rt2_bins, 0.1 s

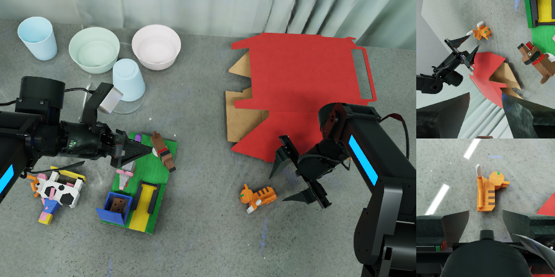R 408 -227 44, -21 46 -86, 90 44 1, 54. L 434 67 204, 13 -84 -53, 50 51 -70, 43. Camera 168 6 853, 40 -9 -91, -2 -100 8

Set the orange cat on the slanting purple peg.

0 127 130 125 128 128 128 89 128 128 128 128 127 128 122
